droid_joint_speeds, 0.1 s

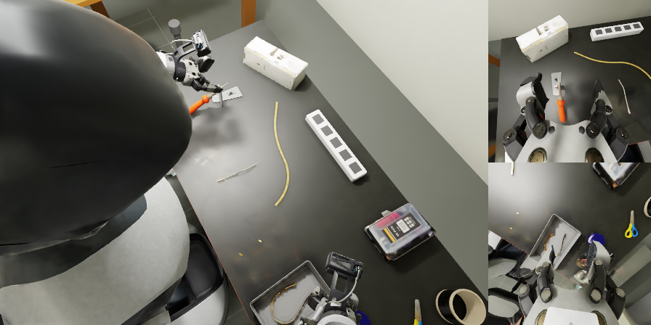R joints -102 -26 112 -133 -22 -8 80, 335 -307 192, 38 22 -90, 63 -77 8, 65. L joints 109 -67 -121 -129 46 -17 -53, 389 375 198, 82 -17 -54, -19 -98 1, 86. Camera 161 -199 970, 19 34 -92, 87 -50 0

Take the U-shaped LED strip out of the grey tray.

[-0.04, 0.21, -0.23, -0.10, 0.00, -0.05, 0.12, 0.58, 0.24, -0.19, -0.05, 0.07, 0.21, -0.21, 0.41, 0.37]
